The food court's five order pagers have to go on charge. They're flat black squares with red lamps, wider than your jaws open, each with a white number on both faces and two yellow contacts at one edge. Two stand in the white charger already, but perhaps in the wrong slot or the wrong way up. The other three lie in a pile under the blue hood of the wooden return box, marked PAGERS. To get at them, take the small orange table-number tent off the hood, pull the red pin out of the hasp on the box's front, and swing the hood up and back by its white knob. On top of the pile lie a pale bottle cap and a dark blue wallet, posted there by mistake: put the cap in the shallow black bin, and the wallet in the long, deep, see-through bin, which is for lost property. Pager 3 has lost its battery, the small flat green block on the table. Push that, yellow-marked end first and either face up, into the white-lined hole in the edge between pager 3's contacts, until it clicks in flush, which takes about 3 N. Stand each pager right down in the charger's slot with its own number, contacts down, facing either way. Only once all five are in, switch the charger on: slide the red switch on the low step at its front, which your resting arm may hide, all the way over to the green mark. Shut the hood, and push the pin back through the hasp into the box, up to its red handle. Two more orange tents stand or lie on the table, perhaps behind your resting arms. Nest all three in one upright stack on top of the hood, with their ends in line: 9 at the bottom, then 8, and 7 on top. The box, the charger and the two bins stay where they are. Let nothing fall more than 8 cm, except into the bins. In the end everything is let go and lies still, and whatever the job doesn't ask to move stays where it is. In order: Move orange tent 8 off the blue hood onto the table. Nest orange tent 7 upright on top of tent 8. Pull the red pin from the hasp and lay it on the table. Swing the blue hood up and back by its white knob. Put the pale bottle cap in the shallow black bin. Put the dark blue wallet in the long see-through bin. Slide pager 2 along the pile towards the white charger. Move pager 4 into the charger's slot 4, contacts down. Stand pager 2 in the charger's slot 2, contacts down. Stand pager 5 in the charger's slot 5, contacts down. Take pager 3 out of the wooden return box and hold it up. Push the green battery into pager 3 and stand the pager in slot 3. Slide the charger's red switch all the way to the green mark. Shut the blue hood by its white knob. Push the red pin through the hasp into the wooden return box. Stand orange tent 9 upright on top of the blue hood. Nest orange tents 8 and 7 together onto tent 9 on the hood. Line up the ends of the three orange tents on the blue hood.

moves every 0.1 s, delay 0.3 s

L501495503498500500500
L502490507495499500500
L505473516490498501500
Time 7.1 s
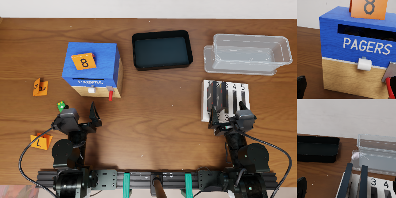C571 R566652298490509599599497510092 L441656300493514599599491508091

L506450523488496501500
L506436530487494501500
L504436532486493502500
L504436533485492502500
L505435534485492501500
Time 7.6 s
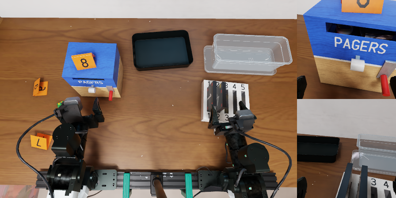C571 R566652298490509599599497510092 L445649307494540591599495509091

L505438533489493501500
L504443531492494500500
L502459523496495500500
L501469518501496499500
L500482511502498500500
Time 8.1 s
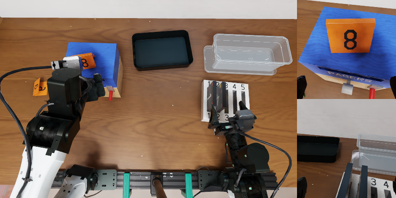C571 R566652298490509599599497510092 L448633318487564575599502515091

L499488509503498500500
L498490508504499500500
L497490508504499500500
L498491509504499500500
L498494509503499500500
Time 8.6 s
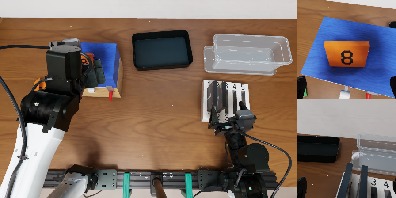C571 R566652298490509599599497510092 L449629322486567573599502516091

L498495510503499500500
L497495509503499500500
L497495508
L496496507
L497496506
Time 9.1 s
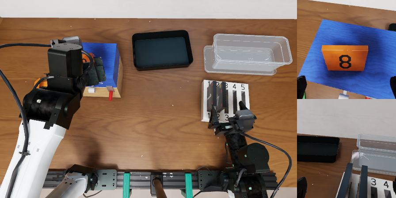C571 R566652298490509599599497510092 L449629324486566574599502517091

L497496505
L498496504
L498496504
L498496504
L498496504
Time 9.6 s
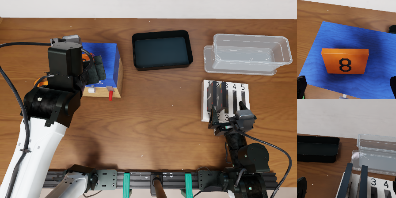C571 R566652298490509599599497510092 L449629325486565574599502517091

L498497503
L499497502
L499497501
L500497501
L500497501
L500497501
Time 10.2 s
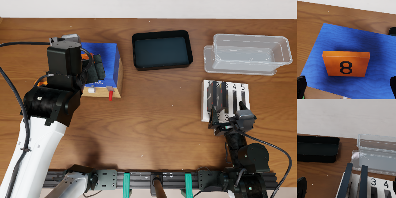C571 R566652298490509599599497510092 L448629326485565575598502518091

L500497501
L500497501
L500497500
L500497500
L500497500
L500497500
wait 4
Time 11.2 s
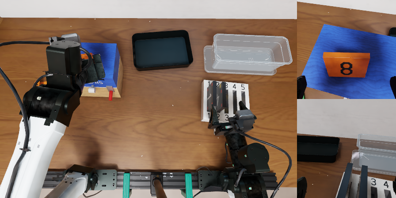C571 R566652298490509599599497510092 L448629326486564575598502517091

L498503505500501500500
L496506509500502500500
L495513514
L497519515498503500500
L498522513497503500500
L500522506496503501500
L501523504495502501500
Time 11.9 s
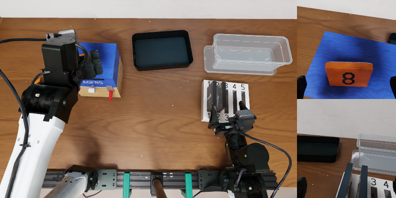C571 R566652298490509599599497510092 L446628331486561578599500517091

L500524503495501501500
L499525504495501500500
L499525503495501500500
L499524503495501500500
L500523500495501500500
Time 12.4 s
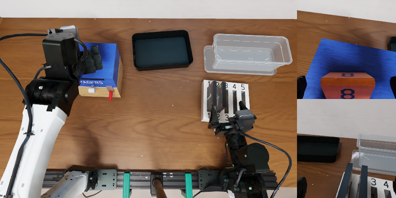C571 R566652298490509599599497510092 L446630335487561578599501515091

L500522499495500501500
L500522500495500501500
L500521500495500500500
L500520498495501500500
L500518496496500500500
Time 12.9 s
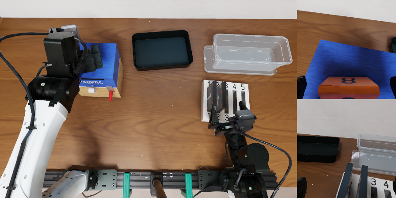C571 R566652298490509599599497510092 L445632337488561578599501515091

L500517496496500500500
L501517496496500500500
L501517496496500500500
L501514497496500500491
L501508498498500500491
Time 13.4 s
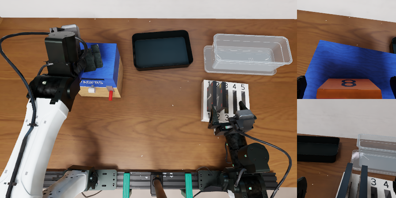C571 R566652298490509599599497510092 L445634337487562578599501515091

L501505499499500500482
L501503499499500500482
L501500500500500500485
L502499500500501500493
L501499500500501500495
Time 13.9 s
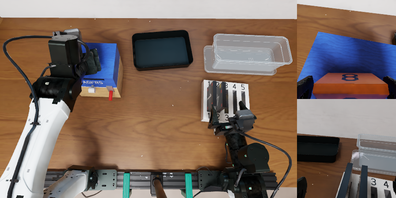C571 R566652298490509599599497510092 L445637336487564576599502515067

L501499500500500500495
L500499500500500500495
L500499500500500500505
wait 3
L500492500
L500485500
L490477497501497500500
L480470497502495500500
L468474494503492500500
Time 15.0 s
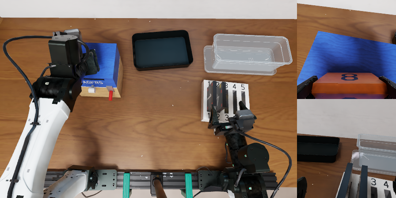C571 R566652298490509599599497510092 L445637335487566574599502515066

L459479492504489500500
L457486488504489501500
L470485490504493501500
L470488488504493501500
L466493486502492501500
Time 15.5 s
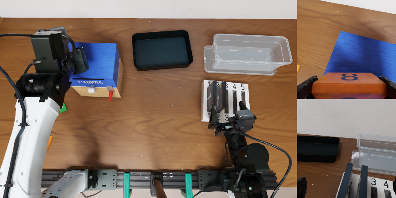C571 R566652298490509599599497510092 L433633333479567571596501526066

L459495483502490501500
L471496487501493501500
L472500486501494501500
L469502485501493501500
L462504483501491501500
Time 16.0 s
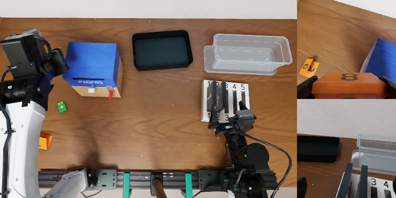C571 R566652298490509599599497510092 L418631329470565569592501539066

L462505483502491502500
L463508482502491502500
L465511482501492502500
L467514482501492502500
L468516482501492502500
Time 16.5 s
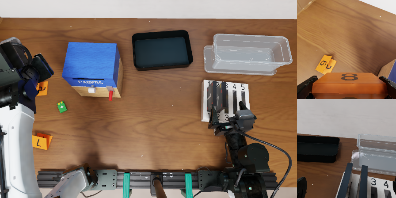C571 R566652298490509599599497510092 L404635323461566565586501551066

L469520481501493501500
L470523481501493501500
L472526481500494501500
L473530482499494500500
L482523487499496500500
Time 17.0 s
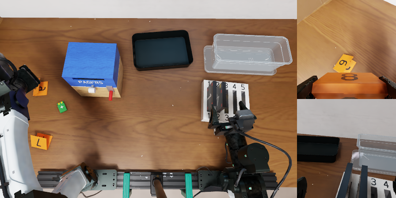C571 R566652298490509599599497510092 L389643316452564560579501562066

L482525487498496499500
L479525486499495500500
L473531483499494500500
L482526486498496500500
L483526486498496499500
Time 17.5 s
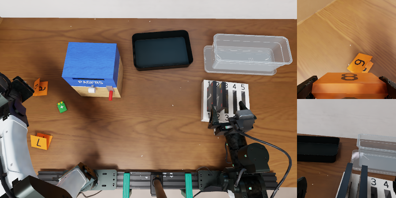C571 R566652298490509599599497510092 L380652311447563556573501568066

L479525486500495500500
L474531482499493500500
L483526485498496499500
L483525485498496499500
L479524485500495501500
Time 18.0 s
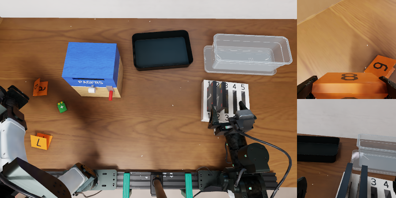C571 R566652298490509599599497510092 L370663305442563552567501574066

L475531482499494500500
L484528484498496498500
L488525487498497499500
L489520491500497500500
L490522490
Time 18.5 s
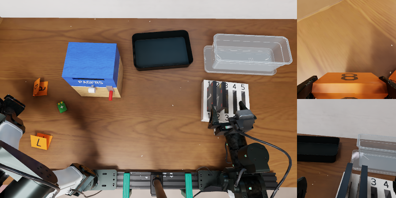C571 R566652298490509599599497510092 L362674300439564546561501579066

L492522489499497499500
L494518491
L496511494
L498511494
L499510495
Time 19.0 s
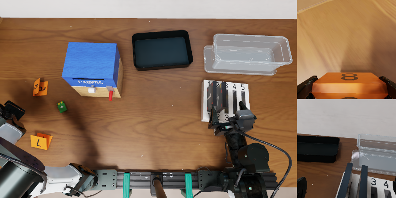C571 R566652298490509599599497510092 L357681298437564544558501581066

L500512495
L501513495
L500512496
L500511496
L500508496
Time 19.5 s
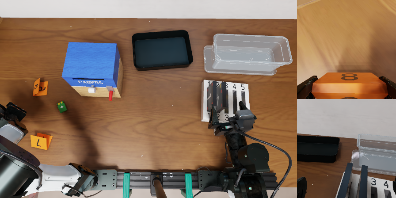C571 R566652298490509599599497510092 L357684297437563544558501582066

L500506495
L500503496
L500503496
L500503496
L500503496
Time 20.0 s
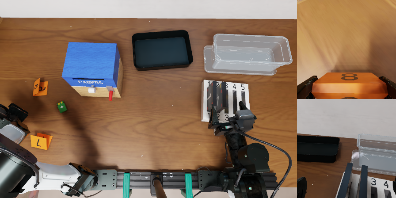C571 R566652298490509599599497510092 L357686297437564544558501582066

L500503496
L500502498
hold
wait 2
L500500500500500500525
L500500500500500500525
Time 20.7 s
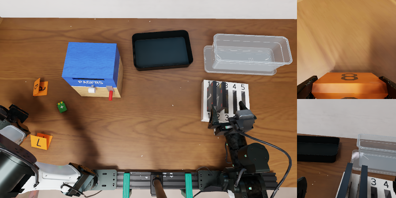C571 R566652298490509599599497510092 L357687296437564544558501582066

L500500500500500500514
hold
hold
hold
hold
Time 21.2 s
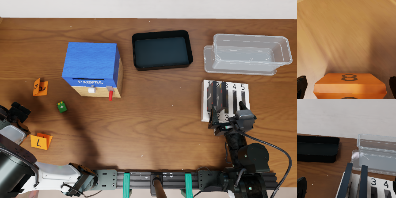C571 R566652298490509599599497510092 L357687296437564544558501582090

hold
L503490498501500501500
L505480496501500502500
L513470491502499502500
L516460488503498502500
L514463488505493498500
L509470489507489495500
L507482489508484490500
L504487489509481488500
L502489489509478487500
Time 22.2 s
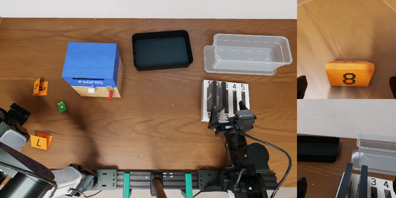C571 R566652298490509599599497510092 L365679291440568541554497584090

L501488489510477488500
L499485489511476489500
L498482490511475489500
L497479491511475490500
L496477493512476490500
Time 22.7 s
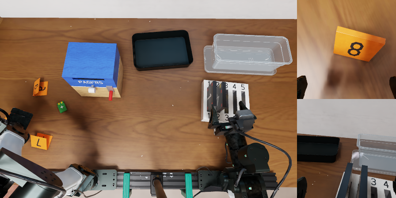C571 R566652298490509599599497510092 L371683284449580532533484593090

L496478492512476490500
L497479493512476490500
L499480494512477490500
L500481494512477489500
L500481494512477489500
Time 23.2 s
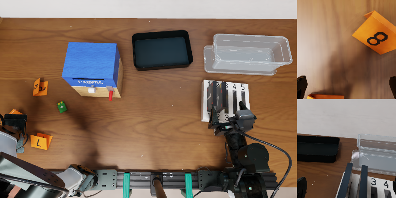C571 R566652298490509599599497510092 L375683277460589522498475597090

L500481495511477489500
L500482495511478489500
L500483495511478489500
L501485494510478489500
L501486495510478488500
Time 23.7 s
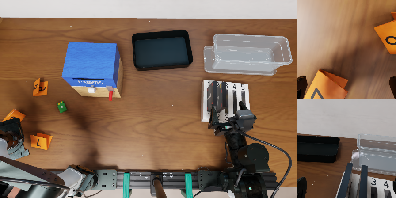C571 R566652298490509599599497510092 L378682272471594520469471590090

L502487494510478488500
L502488494510478487500
L503490494509478486500
L503490494509478486500
L502490494509479486500
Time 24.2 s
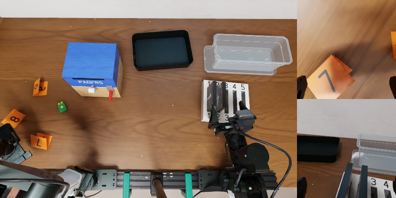C571 R566652298490509599599497510092 L383680267485596523438473573090

L503490493509479486500
L503490494509479486500
L503490494509479486500
L503491494508479486500
L503491494508479486500
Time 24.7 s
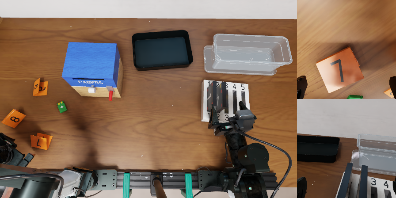C571 R566652298490509599599497510092 L386680262498596528418482554090

L503494496508480487500
L502497498507482488500
L500497501505488492500
L500499504503492495500
L500500505502496498500
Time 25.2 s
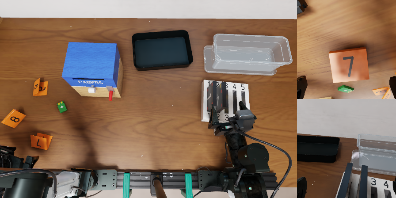C571 R566652298490509599599497510092 L390680258508592537404497529090

L500503506501497498500
L502506506501498498500
L504508506500498497500
L505507506500498497500
L504504506
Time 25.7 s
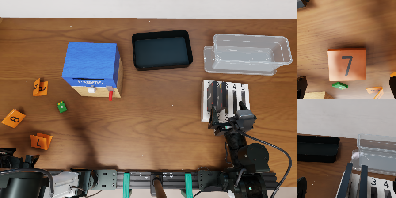C571 R566652298490509599599497510092 L389681259508592540403498525090

L504501504
L504500504
L503500504
L504500504
L503500503
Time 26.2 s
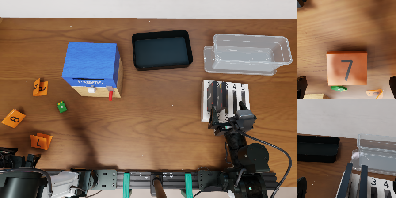C571 R566652298490509599599497510092 L389683260508591540403498524090

L502500501
hold
hold
hold
L501505503
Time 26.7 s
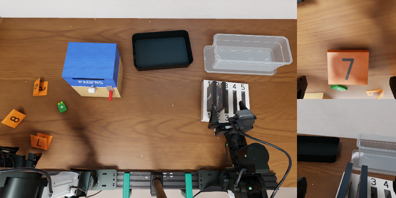C571 R566652298490509599599497510092 L390683260509591540403500523090

L501511505
L502518508
L502520509500501500500
L503518508
L502511505
L501509504
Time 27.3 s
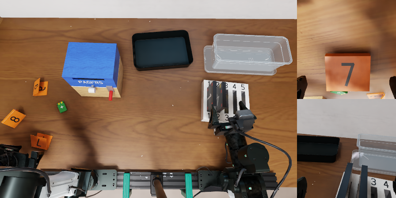C571 R566652298490509599599497510092 L390688263509591540403499525090

L500509504
L500510504
L501509503
L500508503
L500506502
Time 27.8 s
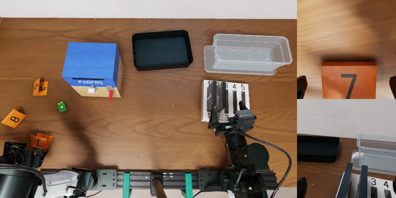C571 R566652298490509599599497510092 L391692265510591539403499525090

L500505502
L500506503
L499504502
L500503501
hold
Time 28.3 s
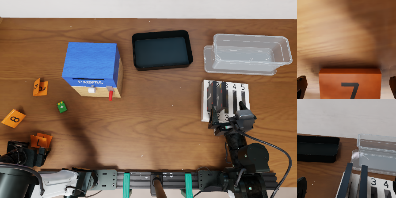C571 R566652298490509599599497510092 L392695266510591539403500525090

hold
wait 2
L499500500500500500491
L499500500500500500491
L499500500500500500482
L499500500500500500482
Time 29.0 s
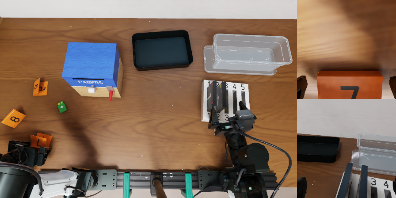C571 R566652298490509599599497510092 L392696266510591539403500524086

L499500500500500500486
L499499500500500500494
L499499500500500500495
L499499500500500500495
L499499500500500500505
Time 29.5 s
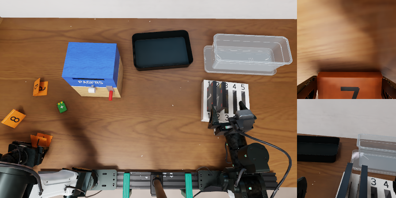C571 R566652298490509599599497510092 L392696266510591539403500524065

hold
hold
hold
hold
L498499500
L498500500
L498499500
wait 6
L500493500
L500486500
L498478500499502504500
L495472501498504509500
L492475503496509515500
L492481505494512519500
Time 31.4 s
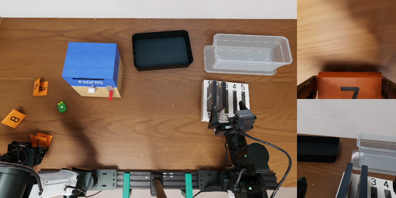C571 R566652298490509599599497510092 L392693266512591539403502524065

L494487504492514520500
L495490503491515521500
L497493500489515520500
L500496499489515519500
L500496498488515520500
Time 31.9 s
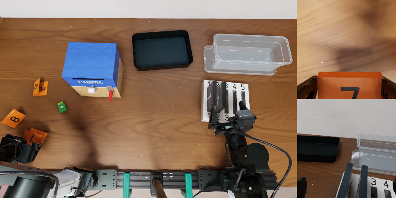C571 R566652298490509599599497510092 L388684270495594534410480540065

L499496498488515520500
L499495497488514521500
L498496497488514521500
L498496496488514521500
L497496496488514520500
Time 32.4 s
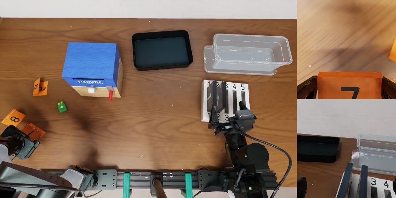C571 R566652298490509599599497510092 L386681273478593528426465557065

L498496496487514520500
L498495497487514521500
L497495496487514521500
L497495496487514521500
L497495496487514521500
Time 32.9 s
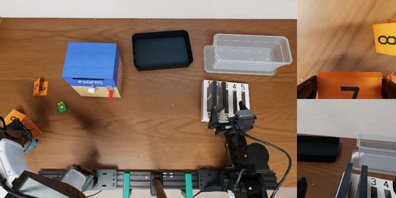C571 R566652298490509599599497510092 L384678276458587526449454573065

L497495496486514521500
L497495496486514522500
L497495496486514522500
L498496495486514521500
L498496495486514521500
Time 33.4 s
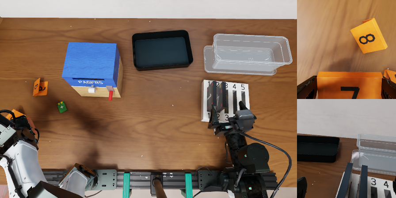C571 R566652298490509599599497510092 L382674279441575528478451585065

L498497496485514521500
L499498496485514521500
L500500495485514521500
L502501495485515521500
L503503495485515520500
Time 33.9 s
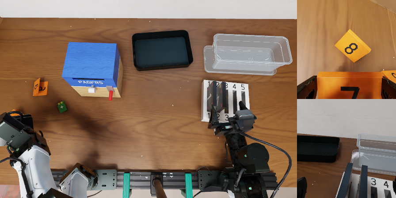C571 R566652298490509599599497510092 L379669281426558535510459591065

L503504494485514520500
L504505495485515520500
L504507494485515520500
L505510494484515519500
L506513495483516518500
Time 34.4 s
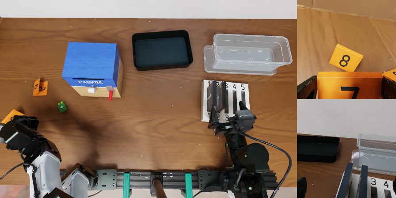C571 R566652298490509599599497510092 L378667282419540543534473590065

L507513496485515515500
L508513497486513513500
L509512498489510508500
L508511498492506503500
L506507497495503501500
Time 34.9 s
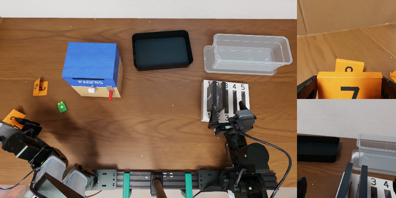C571 R566652298490509599599497510092 L377666282418525552552495585065

L505505496497502501500
L504505496
L504505495
L503503496
L502501498
